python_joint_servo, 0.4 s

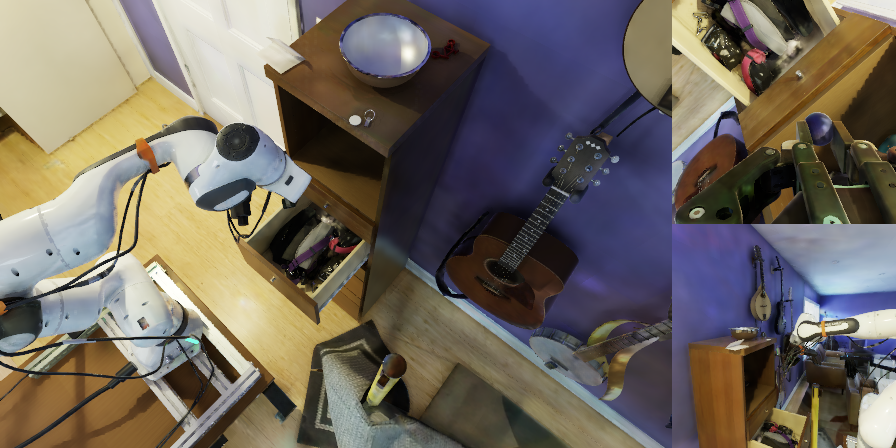R joints -8 -36 -8 -136 6 119 20, 437 -103 443, 37 8 -93, 55 78 29, 20. Camera 108 -554 1327, 33 31 -89, 69 -72 0
arm.servo_j([-0.141, -0.622, -0.147, -2.372, 0.109, 2.081, 0.353])
arm.gripper.move(0.020)

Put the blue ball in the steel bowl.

arm.servo_j([-0.084, -0.641, -0.150, -2.121, 0.041, 1.964, 0.147])
arm.gripper.move(0.000)
